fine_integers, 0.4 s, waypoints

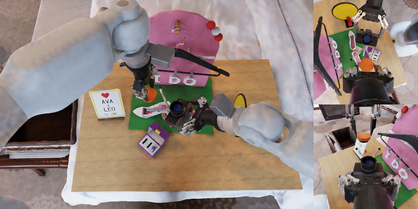R 454 4 373, 30 62 -73, 92 -40 4, 96. L 481 112 446, 0 -9 -100, -97 22 -2, 51. Camera 167 26 1077, 40 8 -91, 14 -99 -2
45429,361,37269,-21766,-14488,-8923,9616,48135,11176,44574,19174,-24115,1100,5094

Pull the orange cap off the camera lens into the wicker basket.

45480,301,37294,-21808,-14555,-8946,8340,48803,15731,42090,18673,-25204,530,3766
